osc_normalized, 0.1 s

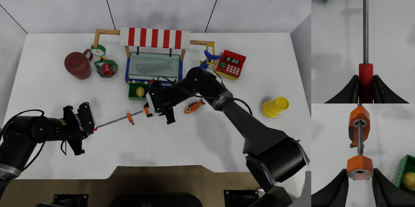R 316 19 105, -17 65 -74, 94 32 6, 28. L 248 214 122, 16 -27 -95, -94 -32 -6, 16. Camera 127 2 757, 31 -1 -95, -2 -100 0

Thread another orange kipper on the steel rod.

[0.000, 0.000, 0.000, 0.000, 0.000, 0.000, 0.57, 0.000, 0.000, 0.000, 0.000, 0.000, 0.000, 1.00]
